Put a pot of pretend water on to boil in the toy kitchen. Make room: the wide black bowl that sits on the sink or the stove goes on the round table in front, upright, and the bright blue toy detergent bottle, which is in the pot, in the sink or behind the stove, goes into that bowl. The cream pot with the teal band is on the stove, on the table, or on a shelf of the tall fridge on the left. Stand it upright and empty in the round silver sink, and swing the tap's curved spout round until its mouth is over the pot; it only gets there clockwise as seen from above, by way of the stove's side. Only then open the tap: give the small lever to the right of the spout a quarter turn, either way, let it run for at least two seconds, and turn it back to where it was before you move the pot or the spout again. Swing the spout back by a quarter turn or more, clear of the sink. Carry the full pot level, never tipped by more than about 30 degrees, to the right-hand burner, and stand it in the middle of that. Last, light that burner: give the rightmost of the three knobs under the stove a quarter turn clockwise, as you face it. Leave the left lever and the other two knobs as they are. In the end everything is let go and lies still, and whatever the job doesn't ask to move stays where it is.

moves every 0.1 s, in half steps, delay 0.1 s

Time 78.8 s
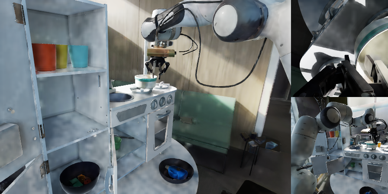C516 R517541494501597524400500504031e565479367

R501496496
R501494494
R501496494
R501498496
hold
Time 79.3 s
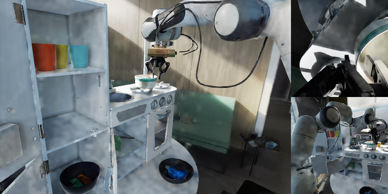C516 R517540493501597524400500504031e565478367

hold
hold
hold
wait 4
R500500502502502498468
R500500502502502498468
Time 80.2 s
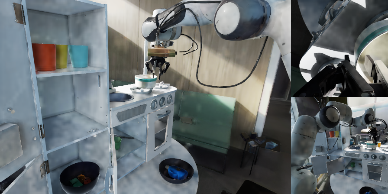C516 R517540493501597524400500503029e565478367

R500500502502502498472
R503500503502502498481
R503500503502502498491
R504502501500502498494
R504502501500502498494
